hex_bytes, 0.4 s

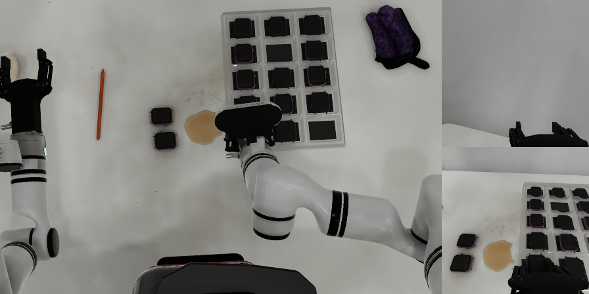R 47 982 261, -7 85 52, 99 0 13, 38. L -348 892 368, -13 1 99, 97 -19 13, 62. Camera 1033, 0 97 23, 100 0 0

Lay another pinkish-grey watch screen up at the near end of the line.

7706AB7A39E18074EA9A2800800800800800800000
